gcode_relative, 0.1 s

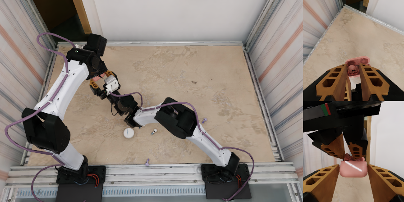R 371 232 206, 73 60 35, 64 -77 0, 60. L 380 256 233, 49 26 -83, 49 -87 1, 22. Camera -177 17 950, 49 -1 -87, -2 -100 1

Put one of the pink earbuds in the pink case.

T1 G91 G1 X0.0 Y0.0 Z0.0 A0.0 B0.0 C0.0 S18.3
T2 G91 G1 X-0.5 Y-0.3 Z-0.8 A0.0 B0.0 C0.0 S17.6
